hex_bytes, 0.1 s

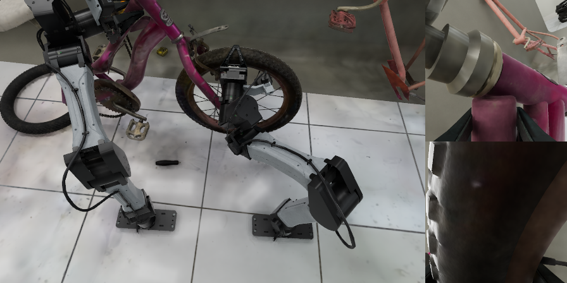R 62 487 537, 12 -33 94, 11 94 32, 57. L -186 372 578, 88 -4 47, 42 51 -75, 33. Camera 918, 0 87 49, 100 0 0

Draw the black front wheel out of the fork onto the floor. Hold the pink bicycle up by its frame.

7FE80D7FC7FC8067F5D6D8008008008017EF7FBFEF
